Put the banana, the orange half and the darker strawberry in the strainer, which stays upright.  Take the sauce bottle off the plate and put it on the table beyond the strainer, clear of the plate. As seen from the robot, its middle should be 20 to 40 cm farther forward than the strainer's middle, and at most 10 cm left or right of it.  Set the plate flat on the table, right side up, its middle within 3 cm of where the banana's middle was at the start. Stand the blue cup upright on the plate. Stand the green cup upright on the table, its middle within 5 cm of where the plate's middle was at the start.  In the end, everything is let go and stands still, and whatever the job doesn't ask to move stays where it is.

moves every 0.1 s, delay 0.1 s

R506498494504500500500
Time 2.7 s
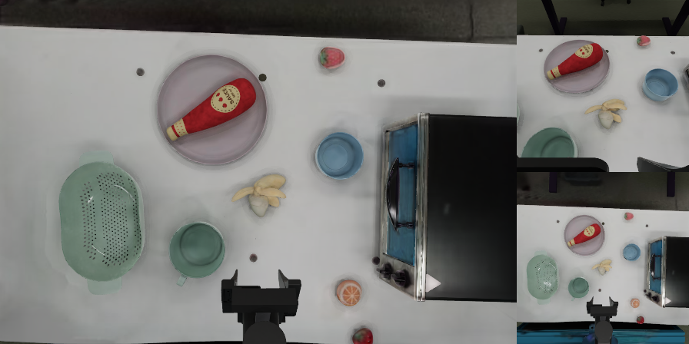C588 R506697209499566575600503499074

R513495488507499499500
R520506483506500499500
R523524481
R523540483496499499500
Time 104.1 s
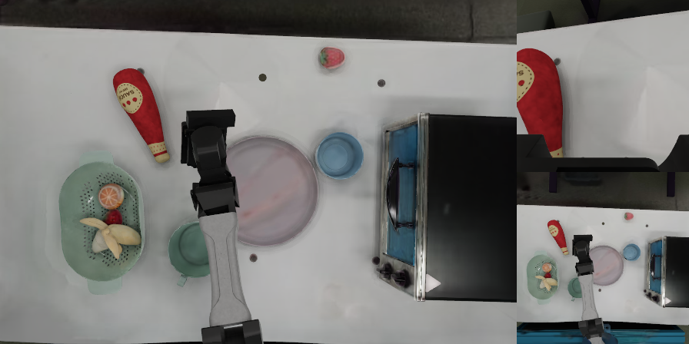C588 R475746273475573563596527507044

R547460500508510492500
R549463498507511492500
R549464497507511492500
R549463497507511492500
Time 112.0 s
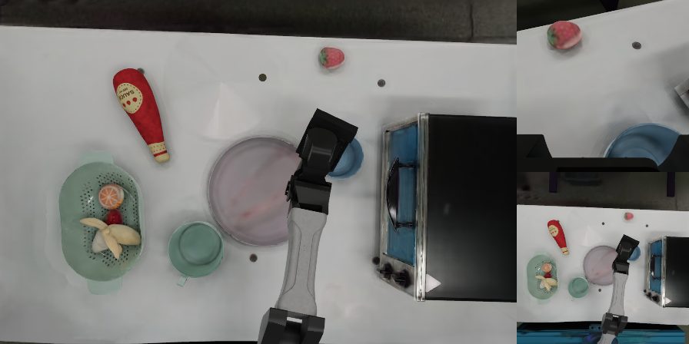C588 R547755273536572560589491456044

R500496500
R500496500
R500496500
R500496500
R500496501
R500496501
R500495501
R500496501
R500496501
R500496501
R500496501
R500496501
R500496501
R500496501
R500496501501500500460
R500496501501500500460
R500496501501501500471
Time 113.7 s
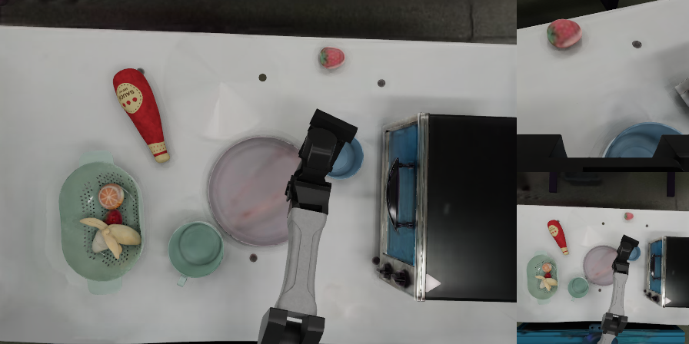C588 R546755273536572559589491456008

R500497501501501500492
R500497501501500500495
R499497501501500500495
R499497501501500500495
R499488497499500500495
R498479494497500501495
R499466497499500500495
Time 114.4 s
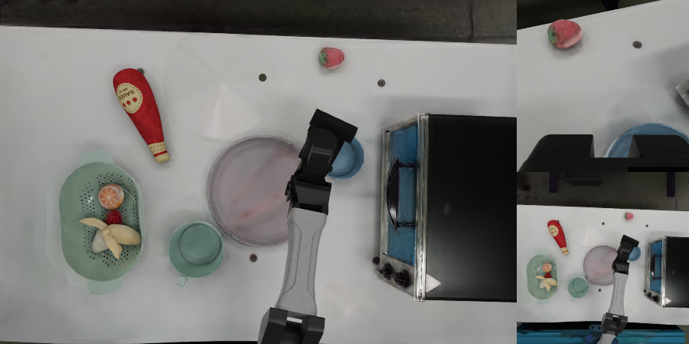C588 R546755272536573558590491456006

R500453503502500500495
R501455507505500499495
R501464506505500499495
R500478503
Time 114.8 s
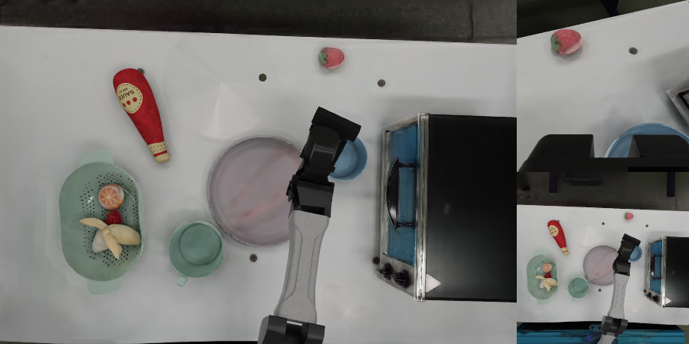C588 R546746273536572560590491456006

R499489501
R499494500
R499494501
R500493502
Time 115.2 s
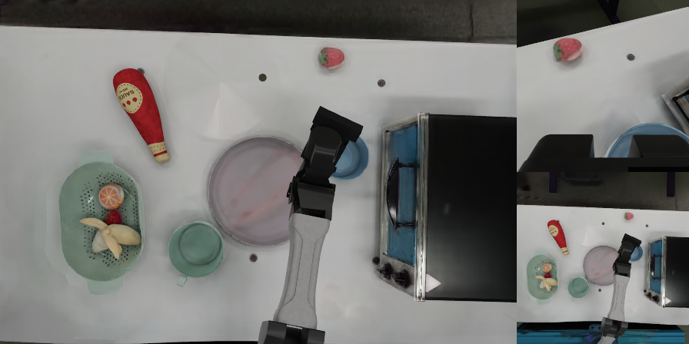C588 R546745272536572560590491456006

R500493503
R500496502
hold
hold
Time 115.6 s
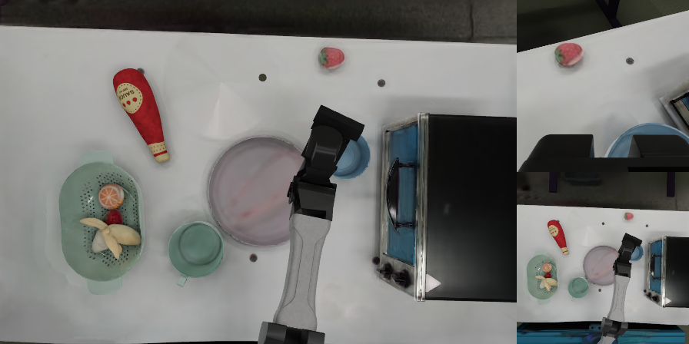C588 R547743273536571561590492456006

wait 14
R494488497500501500495
R488474494501502500495
R479464489503502500495
R469456488506502499495
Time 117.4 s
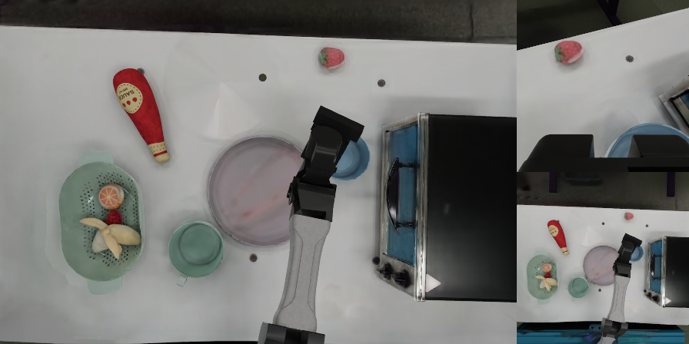C588 R545740271536572560589492456006

R462467486505502499495
R460481488504503499495
R462498488502503499495
R466508487501504500495
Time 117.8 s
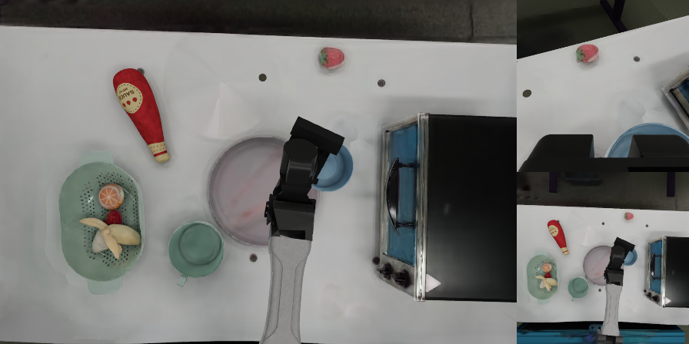C588 R531732266534571562590493458006

R468510486501505499495
R468506488502505499495
R468499491505505499495
R467494494507504499495
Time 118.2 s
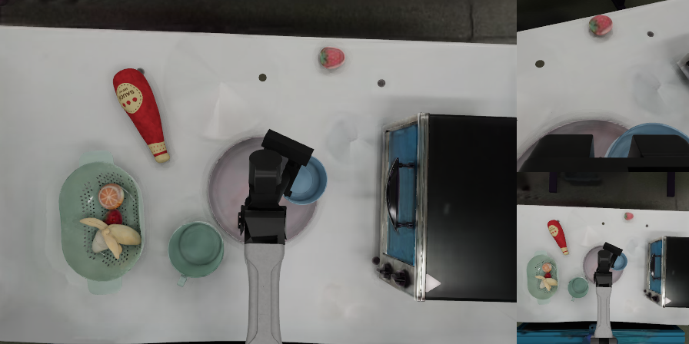C588 R518739258534575557590491458006

R468497496508504499495
R469501497509504499495
R474510499508504499495
R480515500506503499495
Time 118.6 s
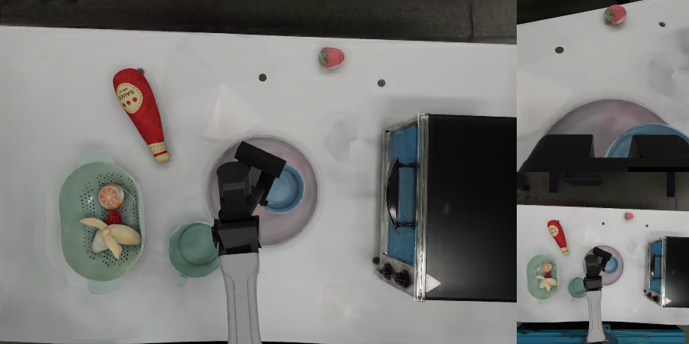C588 R507742254534573559590491458006

R487513503506503500495
R494512506506504499495
R498511506505504499495
R499511506504503499495
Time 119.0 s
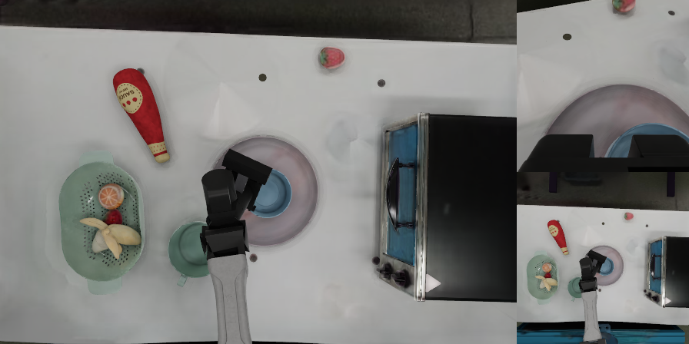C588 R503746252534573560590492457006

R499513505503502499495
R499515504
R499516504
R499517503500502498495
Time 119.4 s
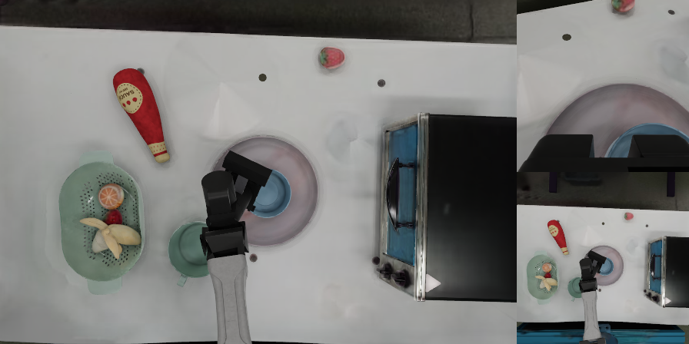C588 R503748252534572560590493457006

R498518503
R498519503
R499518503
R500519502
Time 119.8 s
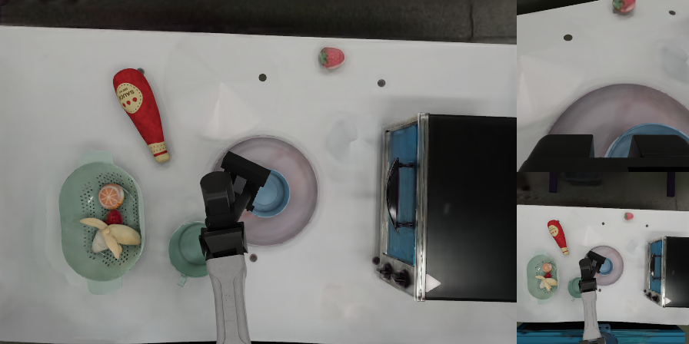C588 R502748252534571561590494457006

R501519501
R501519501
R501519501
R501518500
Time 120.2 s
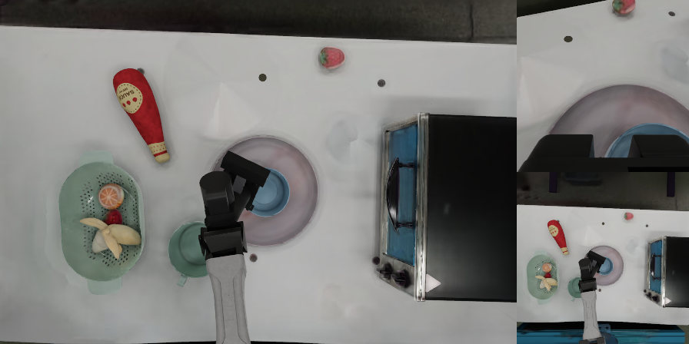C588 R502749253535571561590493456006

R500514499
R500505500
R500499502
R500497503
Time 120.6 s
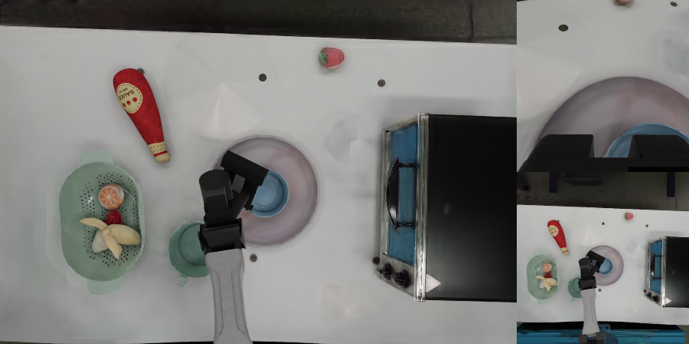C588 R502753252537572559589491456006

R500497502
R500498501
R500498501
R500498501
R500498501
R500498501
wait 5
R500498501
hold
hold
hold
R500498501500500500539
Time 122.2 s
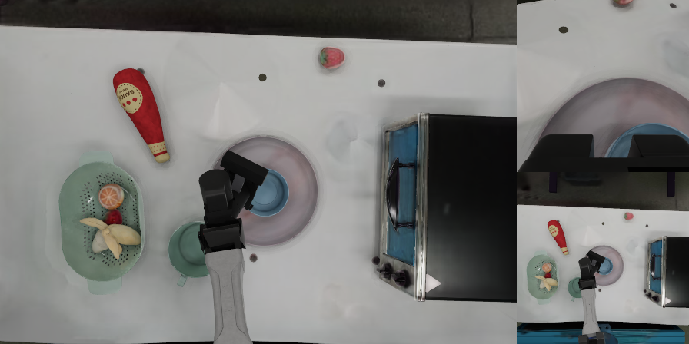C588 R502753252537571560589491455006

R500498501500500500539
R500499501500500500533
R500499500500500500511
hold
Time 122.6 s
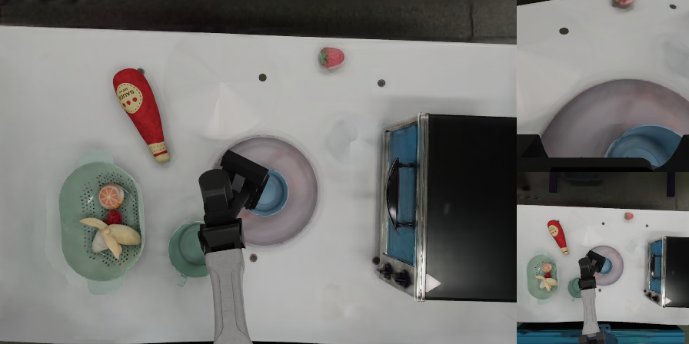C588 R502753253537571560589492455045

hold
hold
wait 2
R500491496498499500500
R501483492496499500500
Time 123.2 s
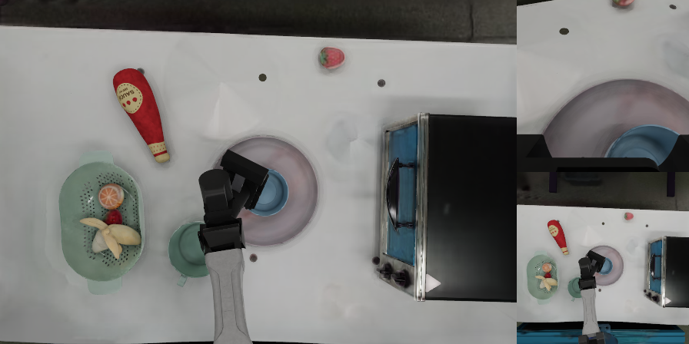C588 R502753253537571560589491455044

R500471493496499500500
R499460494498498501500
R496448493500495502500
R494440491502492503500
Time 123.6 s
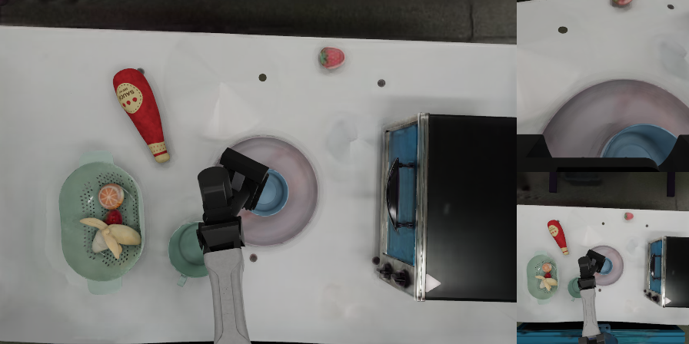C588 R502747252537574557589489456044

R490443484502487504500
R487451477502483505500
R486465467500480505500
R486482457496479504500
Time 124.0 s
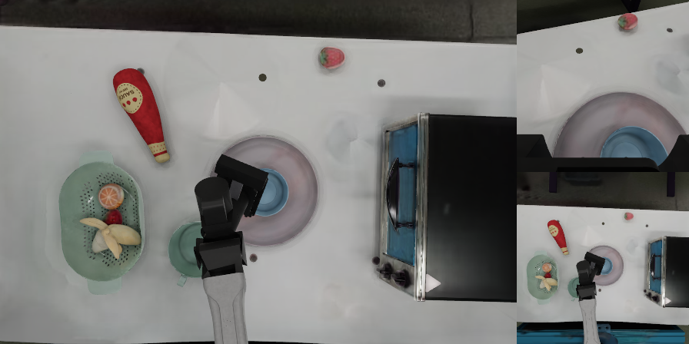C588 R499729248526571565594496466044

R487495454494478504500
R487499455495478504500
R486499454495477504500
R487497455497477505500
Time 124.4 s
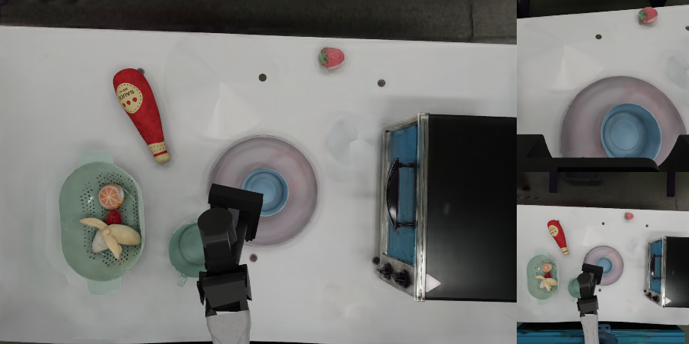C588 R496728235512576564599498484044

R487496456498477505500
R488498457498478505500
R491500468499483504500
R492502471499485503500
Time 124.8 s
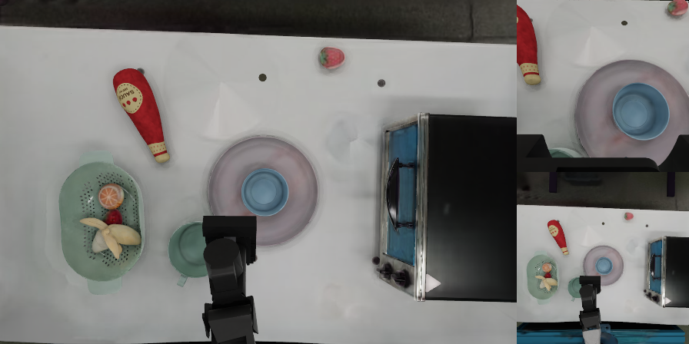C588 R492726223496577564600503503044

R494504472498486503500
R494505471498487503500
R496503476499489502500
R497506478498491502500
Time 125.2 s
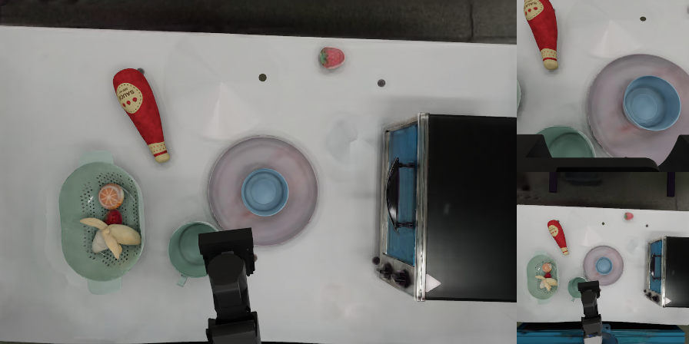C588 R491725218487577563599505513044

R497509480498492501500
R498512481497492501500
R499511482498493501500
R498509483498493501500
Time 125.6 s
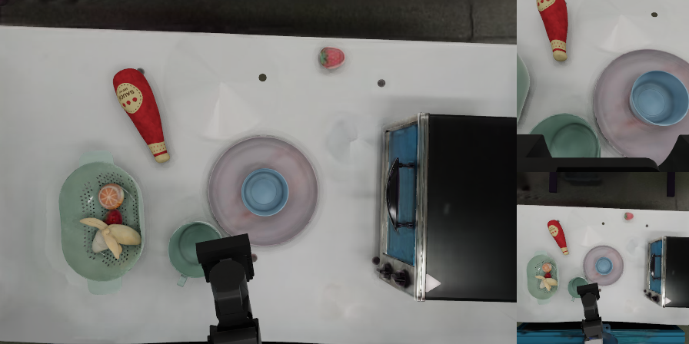C588 R489727215483578561598507519044

R499508484499493502500
R499507486500494502500
R500506488500495501500
R500504491500496501500
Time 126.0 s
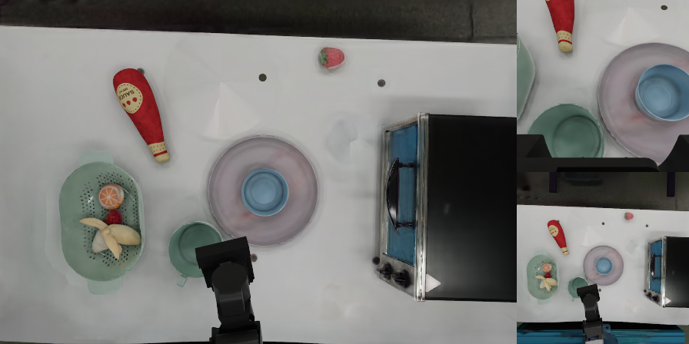C588 R489729212480579558597508522044

R500502494501497501500
R500501494
R501502494
R501501494
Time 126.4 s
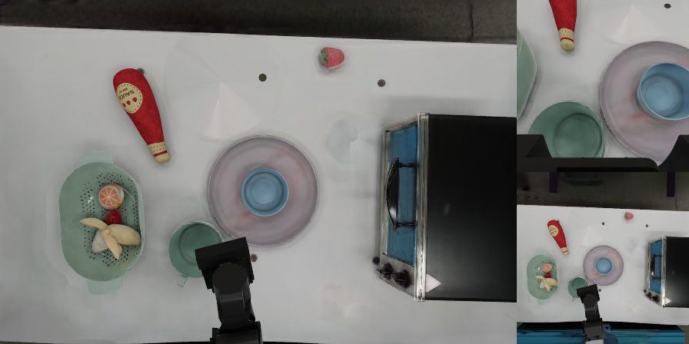C588 R489729211479579558597509523044

R501501495
hold
hold
hold
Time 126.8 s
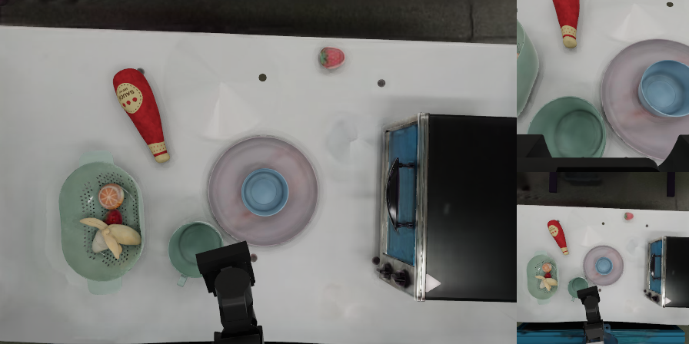C588 R489730210478578558596509525044

hold
hold
hold
hold
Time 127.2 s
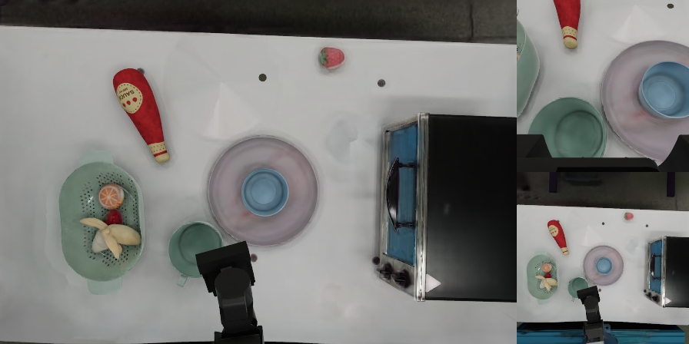C588 R489730210477578559596509525044

R498504507501500500500
R497507515502500500500
R495514519
R494523521
R493531519
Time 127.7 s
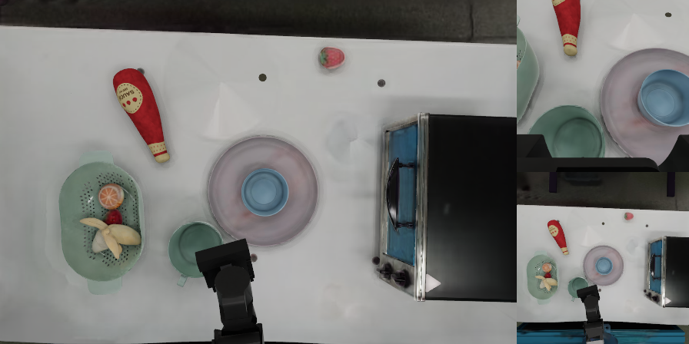C588 R488731214477576561596508526044

R493531516
R494524511
R494522507
R494522505
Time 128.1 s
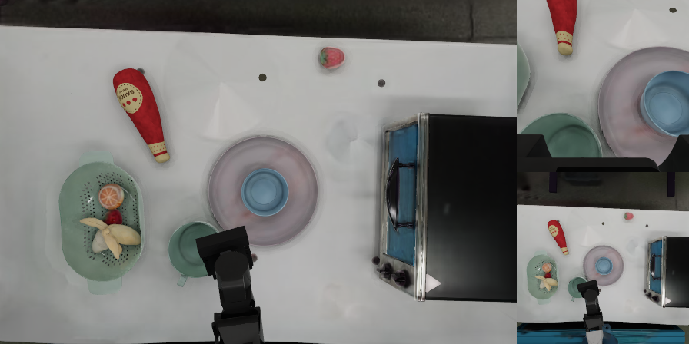C588 R488737218477575562596508526044

R494524504497501499500
R494522502496501499500
R495521500496501499500
R496520499496501499500
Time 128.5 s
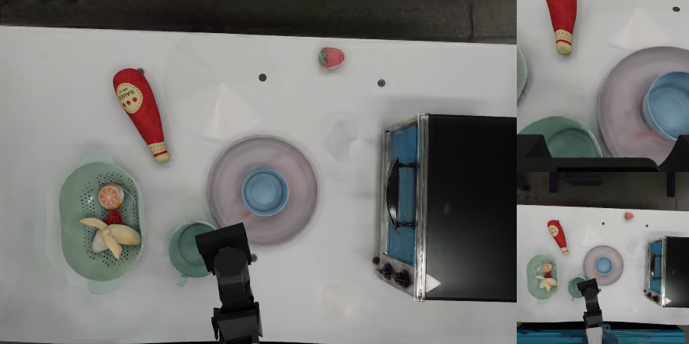C588 R487740219477575562596508526044

R496522499496501499500
R496522498495501499500
R496521497495501499500
R496519497495501499500
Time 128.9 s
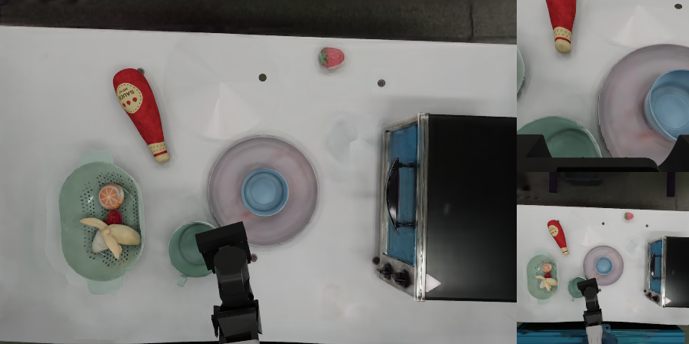C588 R487742219477575561596508526044

R496517497496501499500
R496516497496501499500
R497515497496501499500
R497515498495501499500
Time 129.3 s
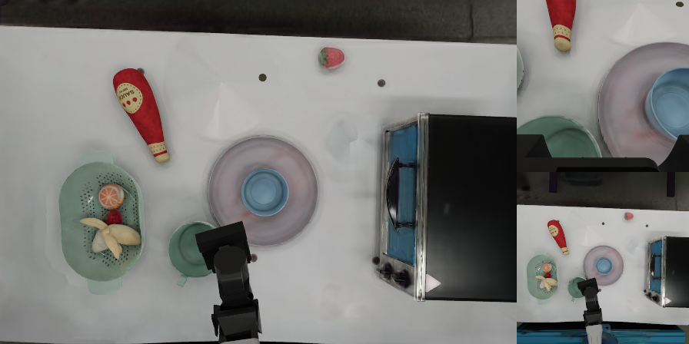C588 R487743219477575561596508526044

R497514498495501499500
R497512498496502499500
R498504499
R500500501
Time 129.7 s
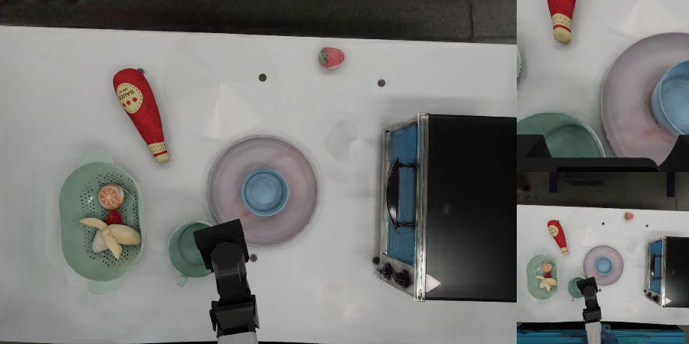C588 R486746218477578558596509526044

R501499501
R501499501
hold
hold
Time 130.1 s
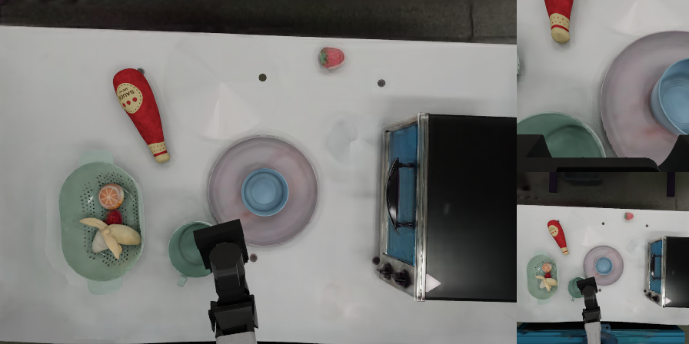C588 R486746218478578559596509525044

hold
R500499501500499500460
R500499501500499500460
R500499501500499500471
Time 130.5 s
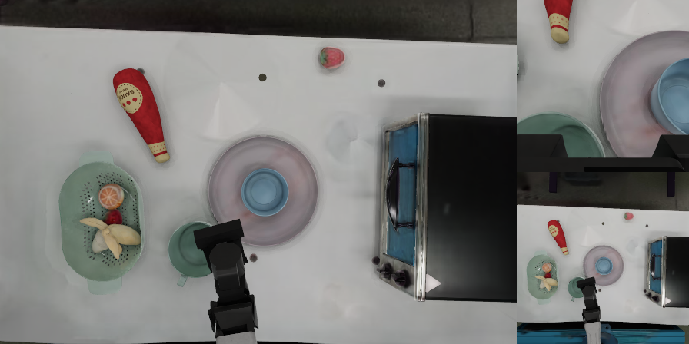C588 R486746218478578559597509525008

R500499501500499500493
hold
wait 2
R501490496498500499497
R502481492496500499497
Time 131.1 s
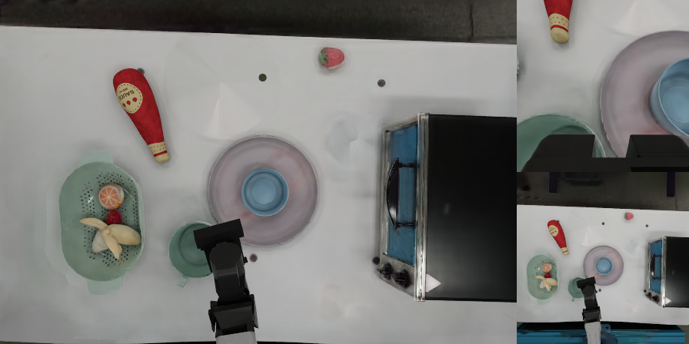C588 R486746218478578558597509525004

R501469496499500500497
R500457503503500500497
R500462503505500500497
R500469503506500501497
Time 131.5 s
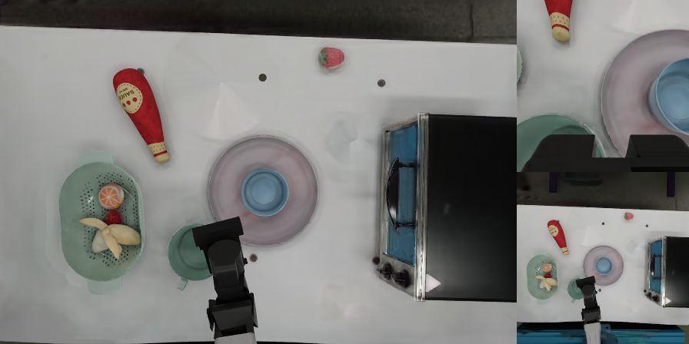C588 R486740218478580556597509524004

R501480499504500500497
R501487497
R500487498
R500485501504500501497
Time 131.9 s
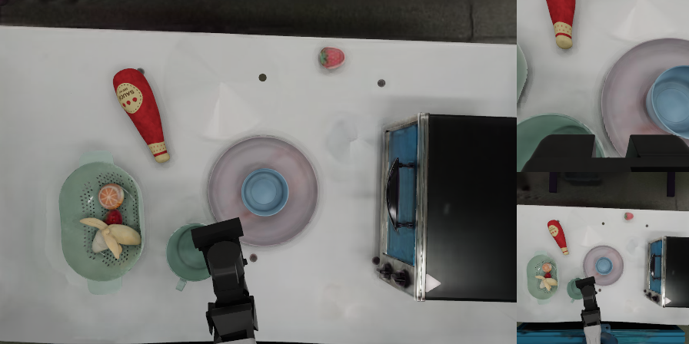C588 R486739218478580556597509524004

R500486502504500501497
R500489502504500501497
R499494501
hold
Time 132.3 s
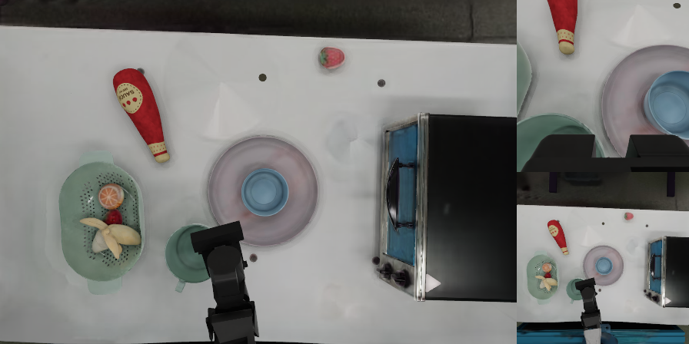C588 R486735218478578559597509525004

hold
hold
R501492503499504500497
R503482505498508500497
R505477519500513501497
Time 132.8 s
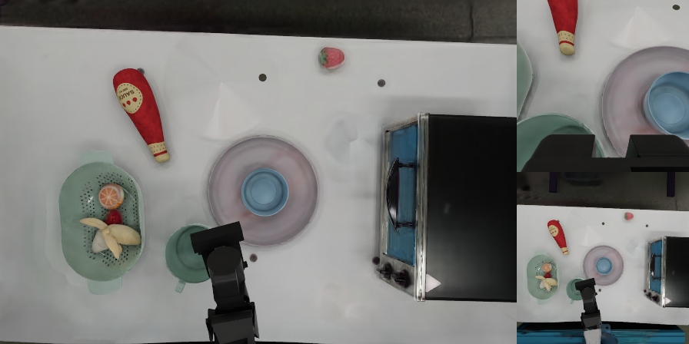C588 R486733218479578558597509524004

R506478531502517502497
R505491523500514502497
R505508525497515502497
R506519526495516502497
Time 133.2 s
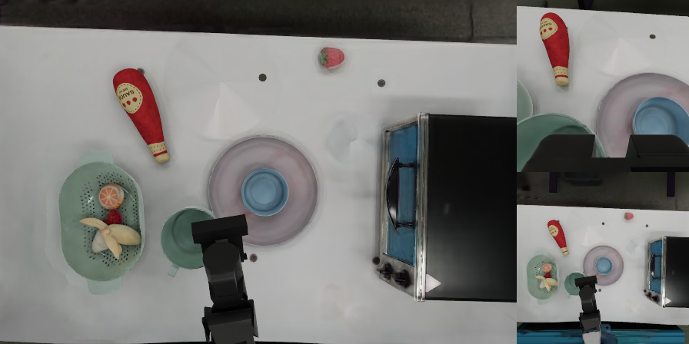C588 R487722228485573567599509513004

R507519535496518503497
R508514539498519503497
R508509541500520504497
R509508541500521504497
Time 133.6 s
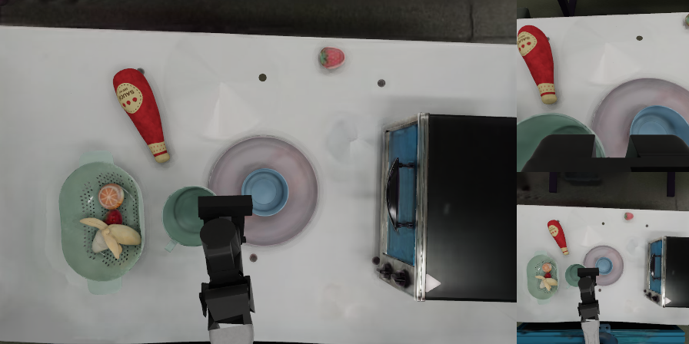C588 R488724239493573568599511498004

R510510540500521504497
R511513539499521504497
R512516538499521503497
R513517537498522503497
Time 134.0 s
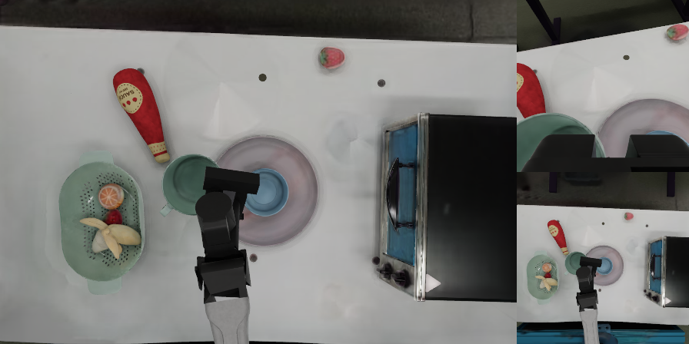C588 R489722253502569572597515482004

R513518536498522503497
R513519536498522504497
R513525536498522504497
R513530535498521503497
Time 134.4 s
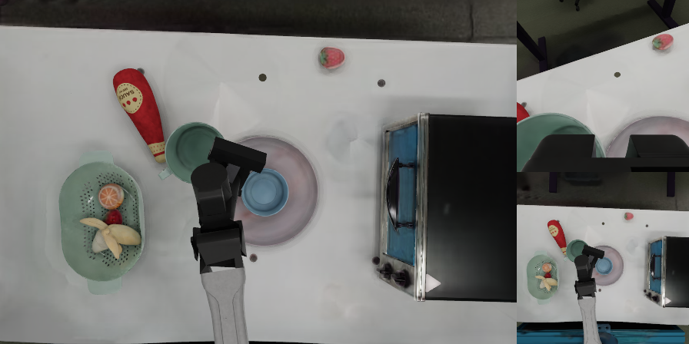C588 R491721266513566574592519466004

R512540532497520503497
R511548528496518503497
R509553520495515502497
R508553514494511501497
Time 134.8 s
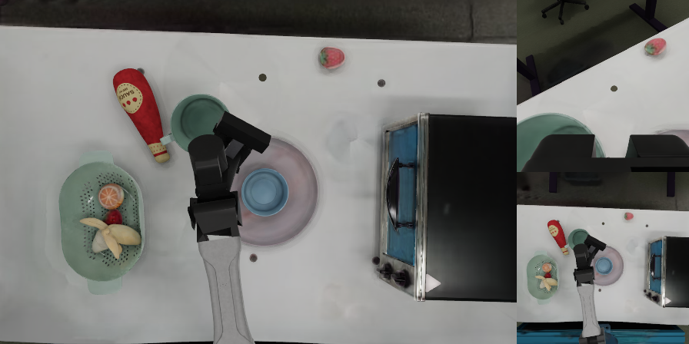C588 R492727277522565572586522453004

R507548509494509501497
R505536506496507501497
R505532503496505501497
R505530502496505501497
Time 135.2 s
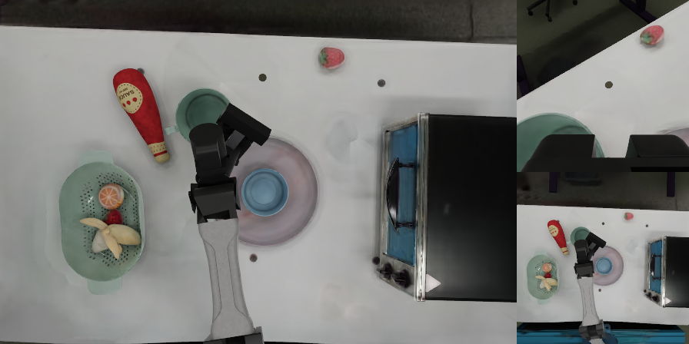C588 R493735279525568569583521449004

R504532502496504500497
R505535501496504500497
R505537500495504500497
R504536500496504500497
